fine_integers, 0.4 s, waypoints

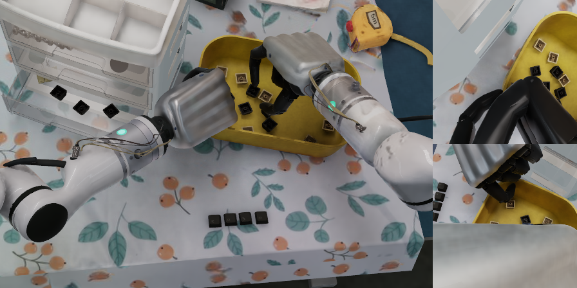R 428 -173 86, -11 52 -85, 97 23 1, 29, tips -11 97 114, -27 122 138, -27 80 81, -39 88 64, -56 85 55. L 426 -86 48, 38 -7 -92, 29 -94 19, 3, tips 1 100 106, 23 108 136, 24 80 83, 37 88 66, 53 88 56. Camera 2 9 866, 41 -13 -90, -7 -99 11
42771,-17267,8589,-16589,-20942,-4890,2885,-1114,9691,11412,-2714,12249,13841,-2740,7967,8103,-3949,8839,6400,-5555,8492,5478,42582,-8643,4766,29135,4874,5579,264,141,10021,10566,2328,10779,13615,2448,8042,8345,3749,8754,6627,5325,8782,5632

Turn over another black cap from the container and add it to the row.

44506,-16363,3375,-16418,-21981,-4085,3657,-1088,9732,11331,-2714,12246,13840,-2740,7967,8103,-3949,8839,6399,-5555,8492,5478,42581,-8648,4770,29119,4864,5590,0,160,10005,10644,2320,10726,13586,2448,8042,8345,3749,8754,6627,5325,8782,5632
